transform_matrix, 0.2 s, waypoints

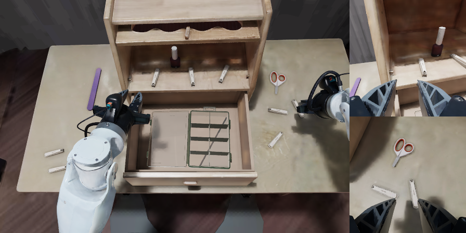R 520 -390 99, 47 12 -87, 22 -98 -1, 31. L 488 146 224, 88 -16 -44, -18 -98 0, 31. Camera 150 -9 867, 39 5 -92, 2 -100 -5
right matrix: 0.855 0.218 0.470 0.520 0.184 -0.976 0.118 -0.390 0.484 -0.014 -0.875 0.099; gripper: 0.031
left matrix: 0.433 -0.180 0.883 0.488 -0.080 -0.984 -0.161 0.146 0.898 -0.001 -0.440 0.224; gripper: 0.031

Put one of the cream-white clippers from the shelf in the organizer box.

right matrix: 0.904 0.321 0.283 0.538 0.310 -0.947 0.086 -0.398 0.296 0.010 -0.955 0.083; gripper: 0.030
left matrix: 0.511 -0.273 0.815 0.509 -0.147 -0.962 -0.230 0.117 0.847 -0.002 -0.532 0.225; gripper: 0.030
